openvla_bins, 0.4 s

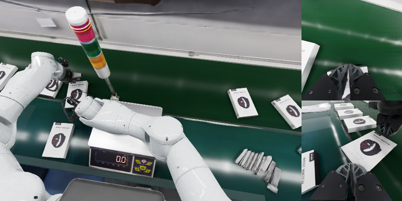R -375 42 832, -59 -1 81, 53 -76 38, 0. L -410 -112 907, 12 10 99, 99 -8 -11, 0. Camera 791, 0 -44 -90

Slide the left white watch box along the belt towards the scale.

108 159 119 129 119 118 1 117 153 115 122 127 140 0
